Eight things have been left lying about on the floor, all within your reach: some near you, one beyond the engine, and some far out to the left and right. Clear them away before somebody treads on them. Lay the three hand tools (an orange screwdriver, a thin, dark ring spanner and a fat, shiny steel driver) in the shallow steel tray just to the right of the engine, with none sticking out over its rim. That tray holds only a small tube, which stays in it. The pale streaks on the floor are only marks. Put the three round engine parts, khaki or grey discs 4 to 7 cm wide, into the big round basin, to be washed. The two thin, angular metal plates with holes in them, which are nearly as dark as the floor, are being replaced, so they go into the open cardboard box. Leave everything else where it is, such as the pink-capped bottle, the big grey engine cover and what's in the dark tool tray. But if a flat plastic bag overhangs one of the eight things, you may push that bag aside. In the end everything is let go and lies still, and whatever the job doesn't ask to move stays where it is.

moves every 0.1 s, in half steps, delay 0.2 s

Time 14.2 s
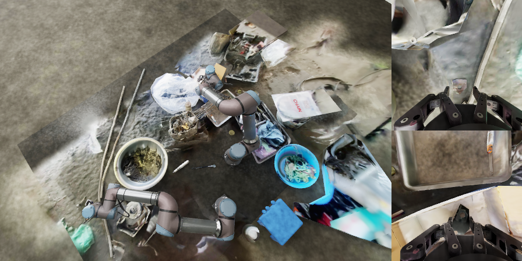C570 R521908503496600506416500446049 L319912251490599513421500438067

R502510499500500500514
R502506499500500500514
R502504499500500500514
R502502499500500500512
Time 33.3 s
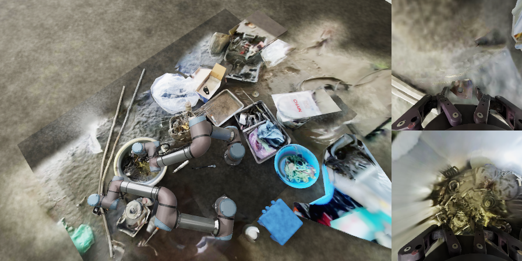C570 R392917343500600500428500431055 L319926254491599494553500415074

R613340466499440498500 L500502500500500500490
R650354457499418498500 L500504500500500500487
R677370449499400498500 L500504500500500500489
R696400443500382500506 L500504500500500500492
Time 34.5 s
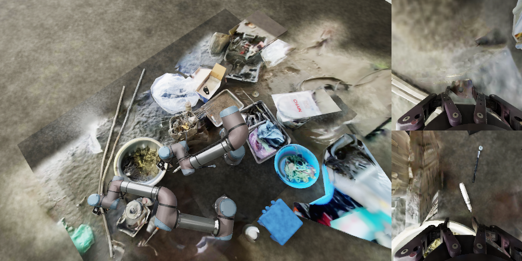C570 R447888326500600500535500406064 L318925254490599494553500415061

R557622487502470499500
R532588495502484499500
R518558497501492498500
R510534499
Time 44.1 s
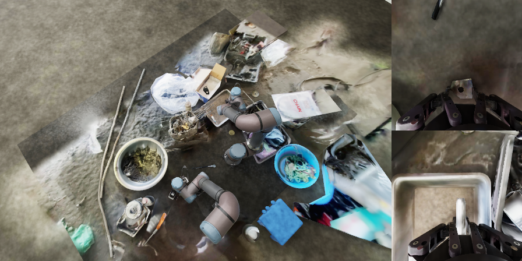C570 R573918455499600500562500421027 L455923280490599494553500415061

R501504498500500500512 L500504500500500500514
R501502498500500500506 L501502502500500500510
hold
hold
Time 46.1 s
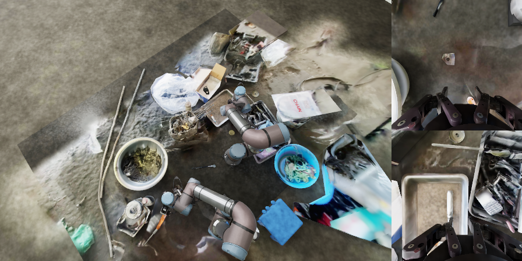C570 R575898440496600497563500423044 L445895253494600495559500419075

R514524326481490520517 L428388298506482494500
R511540329482490522516 L428390298506482494500
R505558352483490520511 L426390297505484494500
R502572374486492517509 L426392297505484494500
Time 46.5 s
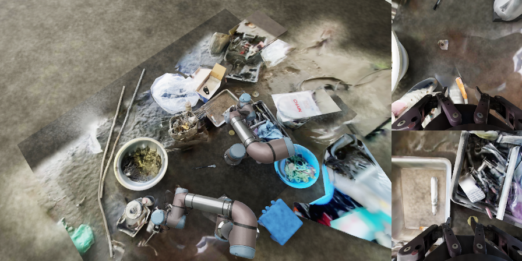C570 R577897422490599491566500424056 L437883232496600497564500423075

R497572409491494511500 L431398306503486495500
R494568437494496506500 L434404317503488495500
R495548462 L446420349503490497500
R496532478 L457436379501492498500
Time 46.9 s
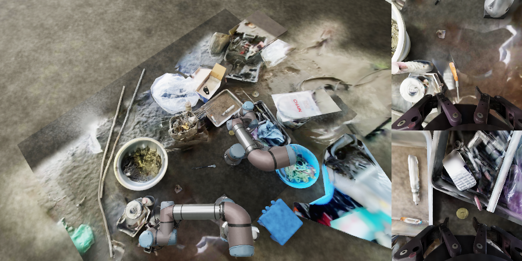C570 R578905404482597483569500427067 L427869206499600499569500428075

R497518489 L473458418
R498510494 L485474450
R498504499 L492486473
L496492487
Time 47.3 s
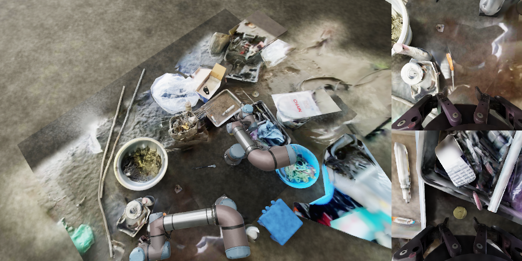C570 R577910401482597482569500428067 L421861191500600499572500430075

L498496492
L499498496
hold
hold
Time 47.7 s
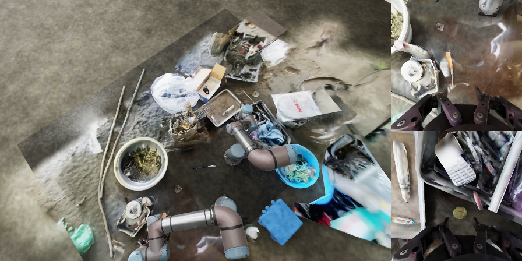C570 R577910400482597482569500428067 L420860188500600500572500431075

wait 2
R499520496
R496542495
R493564490
R490580486
R490574486
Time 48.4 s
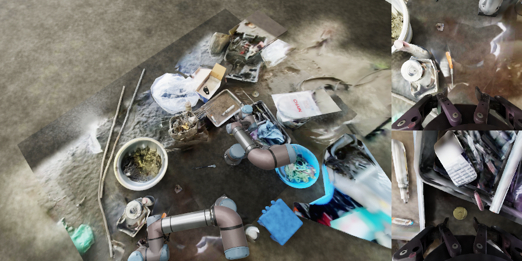C570 R577912400482597482569500428067 L420860188500600500572499431075

R490564486
R493548490
R493534492
R496522495
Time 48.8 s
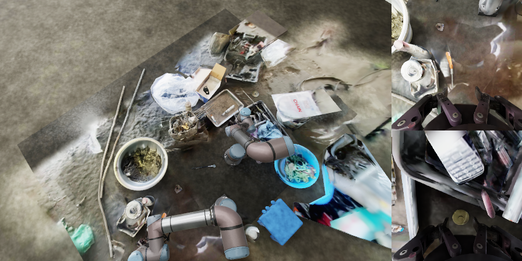C570 R576921399482597482569500428067 L420860188500600500572499431075

R497514497
R499508498
R499504498
hold
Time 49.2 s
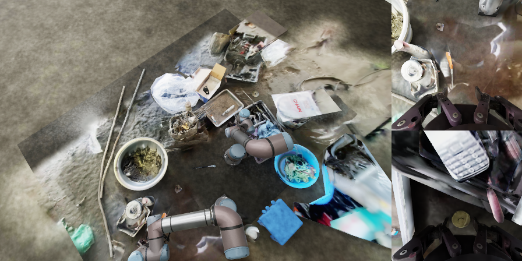C570 R575924398482597482569500428067 L420860188500600500572499431075

hold
hold
R500500500500500500493
R500500500500500500493
R500500500500500500488
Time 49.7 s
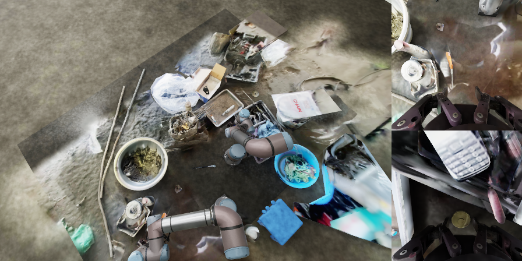C570 R575924398482597482569500428067 L420860188500600500572499431075

R500500500500500500488
R500500500500500500488
R500498500500500500489
R500496500500500500488
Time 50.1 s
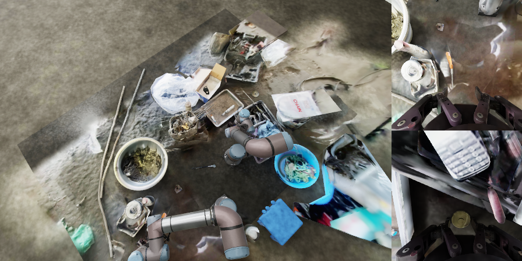C570 R575924398482597482569500428058 L420860188500600500572500431075

R500496500500500500489
R500496500500500500490
R501496502501500502490
R501498502501500502490
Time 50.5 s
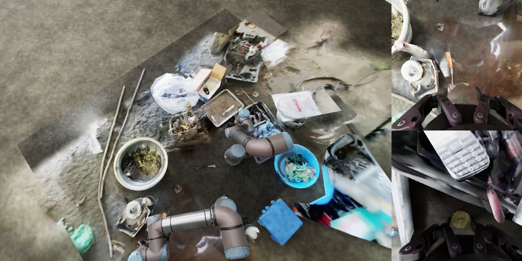C570 R575924398482597482569500428053 L420860188500600500572499431075

R501498502
hold
hold
hold
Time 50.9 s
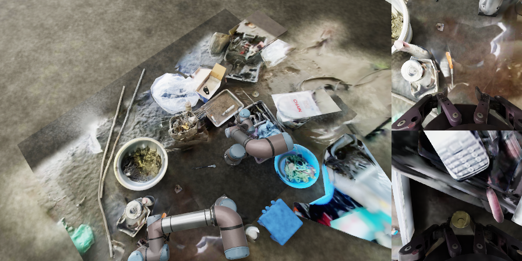C570 R575924398481597482569500428053 L420860188500600500572499431075

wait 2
R501476502
R504452505
R496404507501500498490
R487364506
R459332496
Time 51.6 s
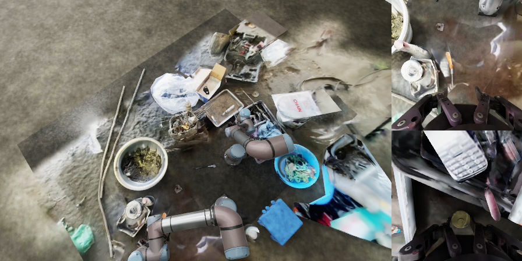C570 R575922398481596482569500428053 L420860188500600500572499431075

R435310484503500497490
R403308469
R380312457503500497490
R360326444505500494490
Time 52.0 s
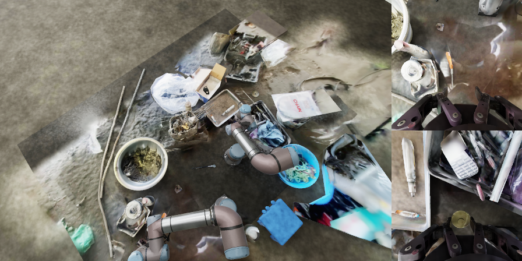C570 R571903399482597483569500428053 L420860188500600500572499431075

R345338436505500494490
R332354430505500494490
R323364426505500494490
R316378422505500496490
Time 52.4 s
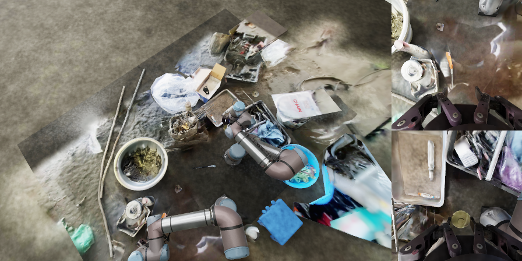C570 R555882394484597484569500428053 L420860188500600500572499431075

R309390420505500496490
R301404416507500496490
R294418414506500494490
R289434411506500494490
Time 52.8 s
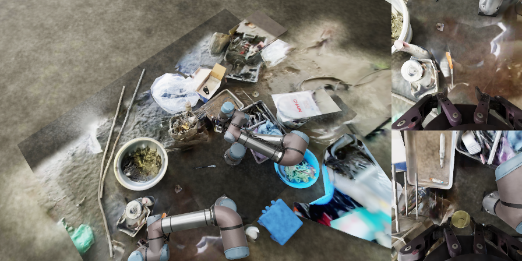C570 R535868386485598486569500428053 L420860188500600500572499431075

R283446411506500494490
R280462410506500494490
R278472410506500494490
R278482408506500494490
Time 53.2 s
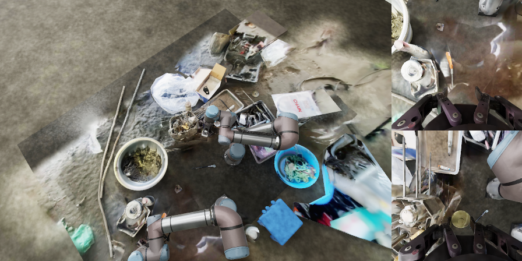C570 R511859377488599488569500428053 L420860188500600500572499431075

R278488408506500494490
R276496409506500494490
R277502411505500494490
R277514411505500494490
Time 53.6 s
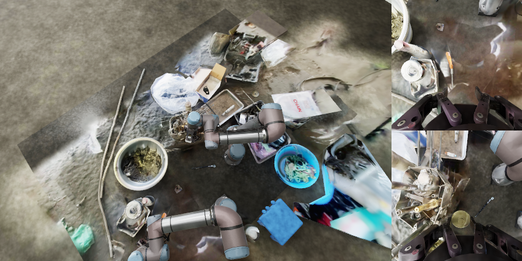C570 R481855365491599491569500428053 L420860188500600500572499431075

R279524412505500494490
R281540412506500494490
R283554413507500496490
R288570416507500496490
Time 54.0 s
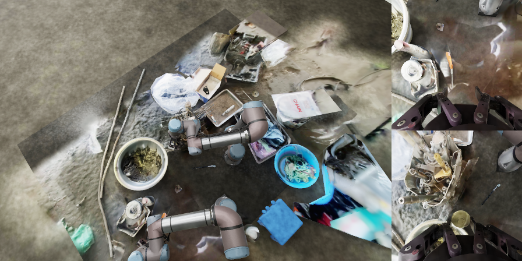C570 R455856355494600493569499428053 L420860188500600500572499431075

R291584417507500496490
R298600419506500494490
R303612422505500494490
R312628425505500494490
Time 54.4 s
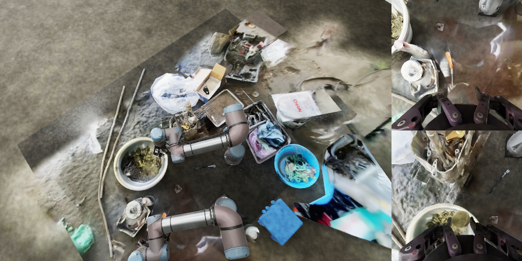C570 R429863345496600496569500428053 L420860188500600500572499431075

R319640427505500494490
R334658433505500496490
R345670438
R369682448503500497490
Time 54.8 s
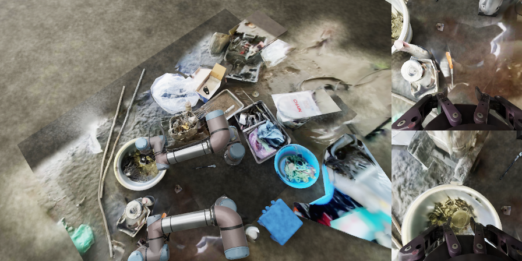C570 R408875337498600498569500428053 L420860188500600500572499431075

R390690456
R421674467
R447654476
R469618486
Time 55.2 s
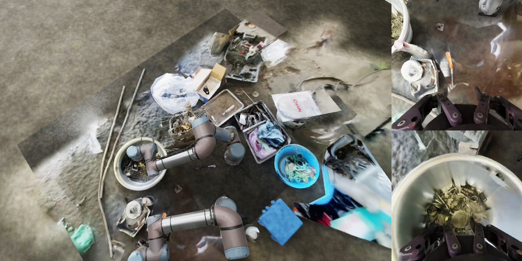C570 R389899330500600499569500427053 L420860188500600500572499431075

R483586491
R492556494
R497532497
R501520498502500499514
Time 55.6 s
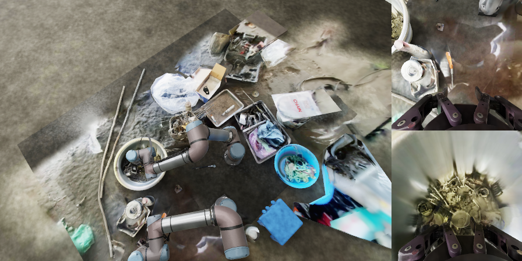C570 R384914328500600499569500427053 L420860188500600500572499431075

R501510498502500499512
R501506498502500499512
R501504498502500499512
R501504498502500499506
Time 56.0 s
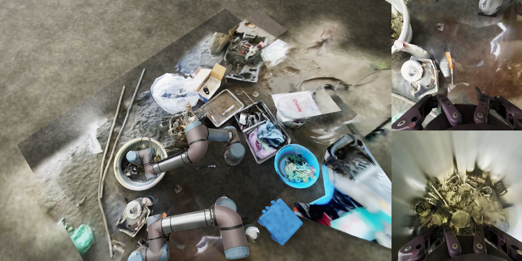C570 R384917328500600499569500427056 L420860188500600500572499431075

hold
hold
hold
hold
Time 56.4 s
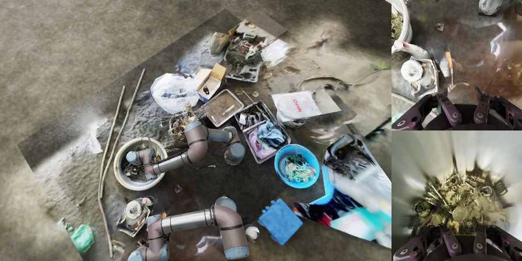C570 R384917327500600500569500427064 L420860188500600500572499431075

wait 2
R502474499
R504448499
R519404488
R534362475499502502500
R567344453498506501500
R597338433498508501500
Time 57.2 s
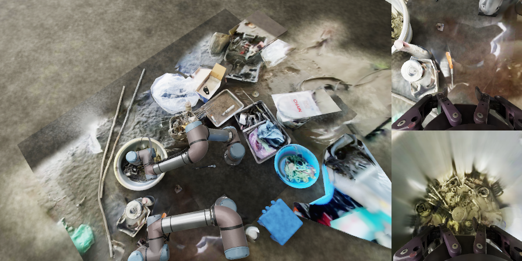C570 R385913327501600501569500427064 L420860188500600500572499431075

R631354414498510501500
R651370400500512500500
R669392390500514500506
R680412383500516500506
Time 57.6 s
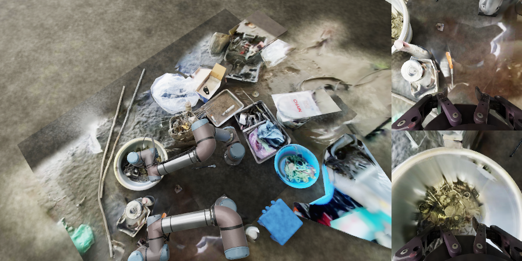C570 R395895320501600500567500425064 L420860188500600500572499431075

R687444379501516502508
R691470377499518502508
R691506377499516502500
R689532378499516502500
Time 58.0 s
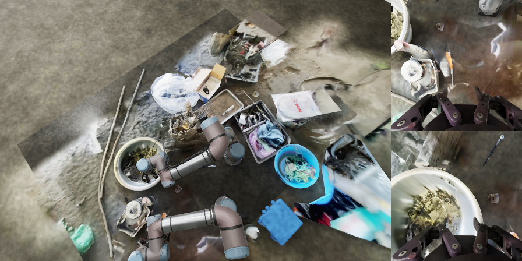C570 R416884306501600501562500421070 L420860188500600500572499431075

R680568385498514501500
R671594390500514500500
R642622409500512500500
R615642425500510500500
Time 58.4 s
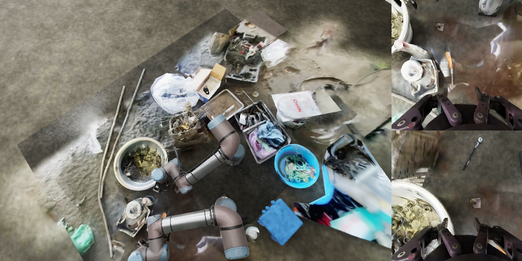C570 R439887291500600500556500417072 L420860188500600500572499431075

R579632451498506501500
R551618468
R528584483
R514552492
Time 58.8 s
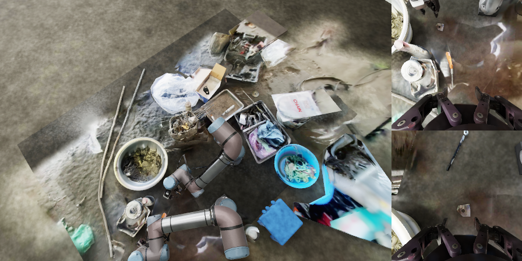C570 R453903282500600500553500415072 L420860188500600500572499431075

R507528496
R503514497
R501506498
hold
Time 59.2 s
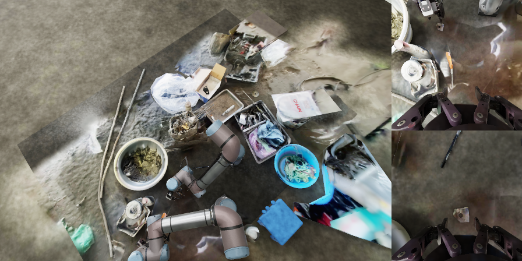C570 R456911280500600500553500415072 L420860188500600500572499431075

hold
hold
hold
hold
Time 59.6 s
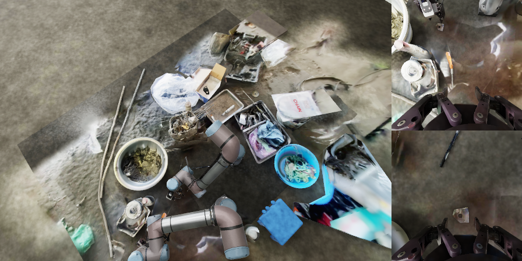C570 R456911280500600500553500415072 L420860188500600500572499431075

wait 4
R499518496
R498540494
R498564494
R501584496
R501578498
R501568498
R502552499
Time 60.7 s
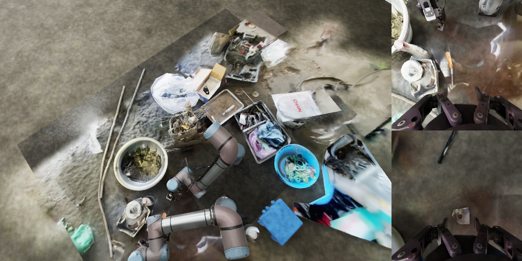C570 R456917279500600499553500415072 L420860188500600500572499431075

R502540499
R502526501
R502518501
R502512501
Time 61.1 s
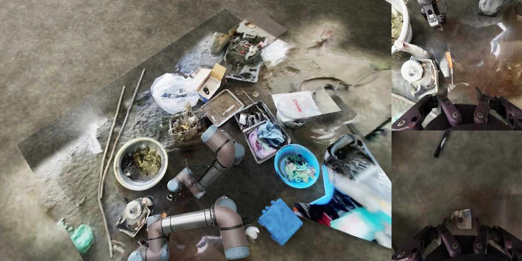C570 R456923279500600499553500415072 L420860188500600500572499431075

R502508501
R502506501
R502506501
R500504500
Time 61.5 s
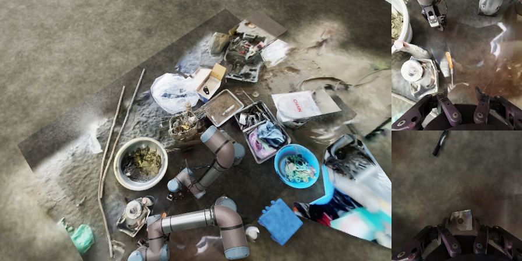C570 R456925279500600500553500415072 L420860188500600500572499431075

hold
hold
hold
hold
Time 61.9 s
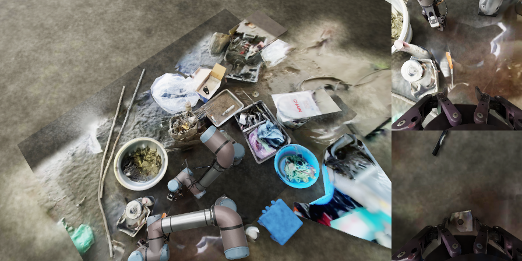C570 R456925279500600500553500415072 L420860188500600500572499431075

hold
R500496500
hold
R500496500500498500493
R500496500500498500493
R500498500500498500487
R500498500500500500487
R500500500500500500487
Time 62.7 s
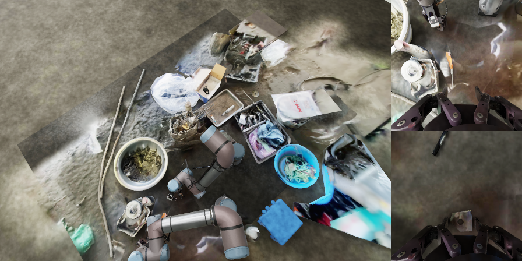C570 R456925279500600500553500415070 L420860188500600500572499431075

R500500500500500500489
R500500500500500500493
R500500500500500500493
R500494500500500500493
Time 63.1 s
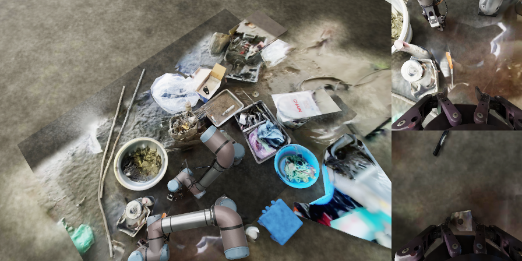C570 R456925279500600500553500415061 L420860188500600500572499431075

R500486500
R501452504
R503422510
R505400517500502500490
R508388525
R504412522
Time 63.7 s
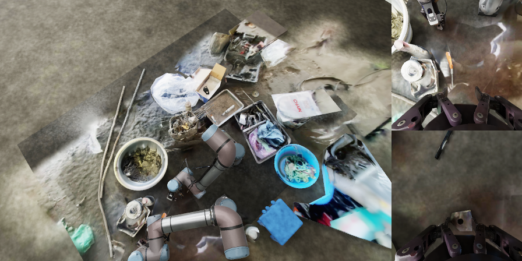C570 R456920279500600500553500415061 L420860188500600500572499431075

R505438515
R503466510
R502482506
R499492504
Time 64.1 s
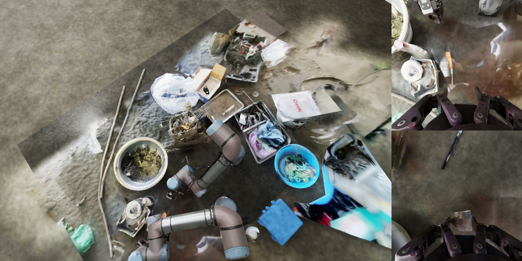C570 R457909282500600500553500415061 L420860188500600500572499431075

R499496502
hold
hold
hold
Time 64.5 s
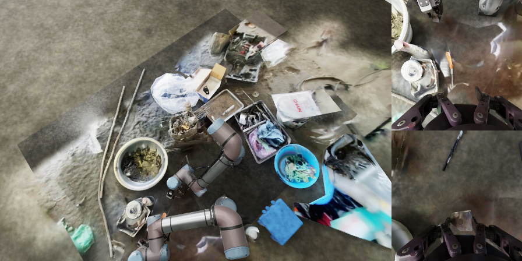C570 R457908282500600500552500415061 L420860188500600500572499431075

hold
R503480510500502500490
R505460517
R513418542500506500490
R519384563500508500490
R531352595500512500490
R539332622500514500490
